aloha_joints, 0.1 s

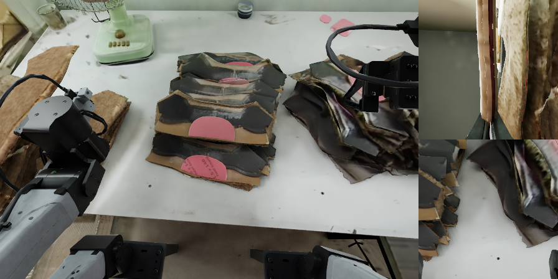R joints -12 77 98 -83 -6 -11, 280 -270 299, 47 1 -88, 1 -100 -1, 98. L joints 4 57 26 21 -64 77, 253 395 232, 38 92 -8, 4 -10 -99, 4. Camera 54 0 552, 47 5 -88, 6 -100 -2
[0.063, 0.997, 0.446, 0.371, -1.117, 1.336, 0.04, -0.210, 1.346, 1.702, -1.447, -0.107, -0.185, 1.00]

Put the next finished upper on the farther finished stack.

[0.262, 0.997, 0.444, 0.520, -0.994, 1.557, 0.00, -0.210, 1.346, 1.702, -1.447, -0.107, -0.185, 1.00]
